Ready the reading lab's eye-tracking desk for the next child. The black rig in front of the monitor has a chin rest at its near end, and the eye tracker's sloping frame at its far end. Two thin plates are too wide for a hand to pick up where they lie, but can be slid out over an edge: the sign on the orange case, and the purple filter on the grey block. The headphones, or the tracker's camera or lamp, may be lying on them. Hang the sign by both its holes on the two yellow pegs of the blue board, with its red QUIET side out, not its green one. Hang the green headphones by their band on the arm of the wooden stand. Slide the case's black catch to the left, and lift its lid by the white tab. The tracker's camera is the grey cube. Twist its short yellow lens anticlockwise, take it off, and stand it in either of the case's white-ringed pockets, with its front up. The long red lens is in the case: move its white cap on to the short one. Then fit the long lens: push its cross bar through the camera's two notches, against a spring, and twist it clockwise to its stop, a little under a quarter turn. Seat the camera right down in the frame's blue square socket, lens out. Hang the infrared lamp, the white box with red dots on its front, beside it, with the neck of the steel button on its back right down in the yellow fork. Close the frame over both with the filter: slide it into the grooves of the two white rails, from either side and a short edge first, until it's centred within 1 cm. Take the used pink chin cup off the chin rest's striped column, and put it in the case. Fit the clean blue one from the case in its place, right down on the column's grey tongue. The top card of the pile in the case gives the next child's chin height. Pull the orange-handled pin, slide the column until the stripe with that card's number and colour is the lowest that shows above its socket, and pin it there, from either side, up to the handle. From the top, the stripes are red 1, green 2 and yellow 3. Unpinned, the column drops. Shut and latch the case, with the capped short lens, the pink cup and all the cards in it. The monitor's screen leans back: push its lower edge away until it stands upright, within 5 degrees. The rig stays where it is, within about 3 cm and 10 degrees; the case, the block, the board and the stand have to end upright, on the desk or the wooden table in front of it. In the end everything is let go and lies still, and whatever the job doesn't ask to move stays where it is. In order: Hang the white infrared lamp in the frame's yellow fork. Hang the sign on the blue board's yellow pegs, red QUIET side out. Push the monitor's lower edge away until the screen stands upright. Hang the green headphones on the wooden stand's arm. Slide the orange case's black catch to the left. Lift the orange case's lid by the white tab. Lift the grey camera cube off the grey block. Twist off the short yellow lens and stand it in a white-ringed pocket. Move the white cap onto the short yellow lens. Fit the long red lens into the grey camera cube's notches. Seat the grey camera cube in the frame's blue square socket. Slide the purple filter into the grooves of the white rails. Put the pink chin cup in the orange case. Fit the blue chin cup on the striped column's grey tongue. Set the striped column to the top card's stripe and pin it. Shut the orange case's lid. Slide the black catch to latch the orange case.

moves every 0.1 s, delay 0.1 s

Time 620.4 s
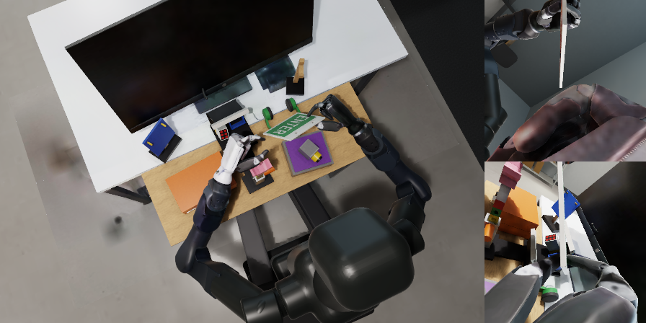C579 R554799338403524491479441578004e643829284 L518778313596492526474443578028e464827233

R499498500 L505505507500499506500
R499498500 L504504506499499505500
R499498500 L505505507499498506500
L506505507499499506500
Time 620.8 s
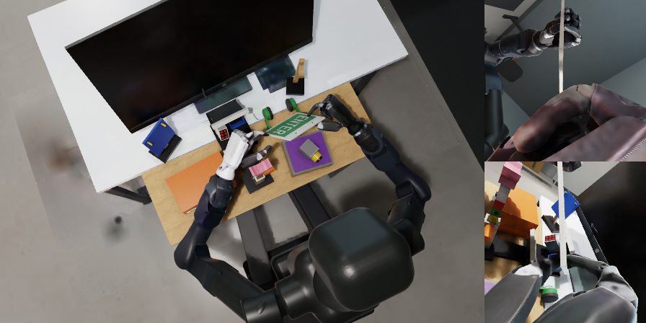C579 R554799338403524492479441578004e643829284 L520781317596501529477442578028e463825236

L505504506500499505500
L504504506500499505500
L503504505499499504500
L504504505499499504500
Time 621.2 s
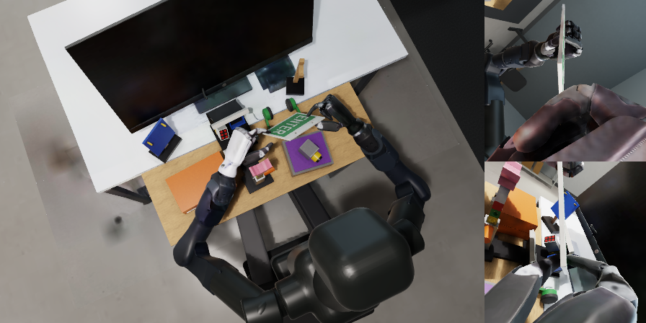C579 R554799338403523492479441578004e643830284 L522782319595508531479441578028e463824238

L503503504500500503500
L502501502
hold
hold
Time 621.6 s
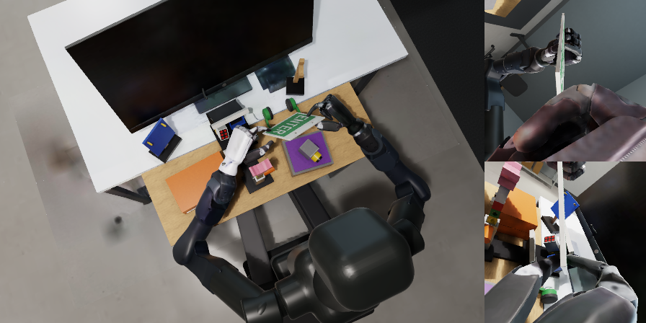C579 R554799338403523492479441578004e643830284 L522783321594511533480441578028e463823238

hold
R495498498499501500500
R491497497498501499500
R489496495
R492497496499499500500
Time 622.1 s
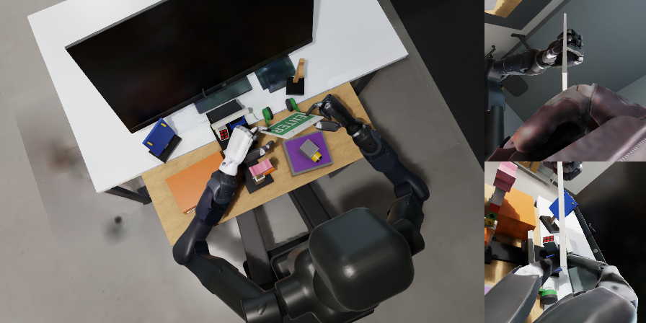C579 R552798338403523493480442579004e642830285 L522784321594512532480441578028e463823239

R493499496
R492500496
R491499496
R491499496
